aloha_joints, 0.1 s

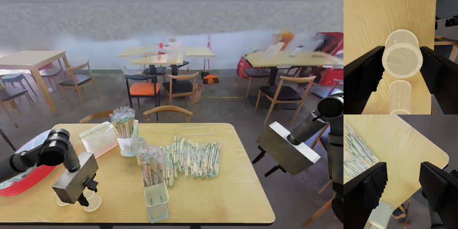R joints 139 -72 -68 -107 34 137 81, 502 -329 174, 20 15 -97, -82 -51 -25, 45. L joints 43 66 -53 -105 -53 107 31, 466 315 59, -1 1 -100, -98 20 1, 45. Base. Camera 121 -2 660, 83 0 -56, -1 -100 -1
[0.756, 1.156, -0.930, -1.830, -0.931, 1.872, 0.536, 0.62, 2.422, -1.255, -1.193, -1.863, 0.598, 2.398, 1.415, 0.62, 0.000, 0.000, 0.000]

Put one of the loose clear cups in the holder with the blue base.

[0.682, 1.156, -0.946, -1.864, -1.006, 1.955, 0.553, 0.60, 2.422, -1.255, -1.193, -1.863, 0.598, 2.398, 1.415, 0.62, 0.000, 0.000, 0.000]
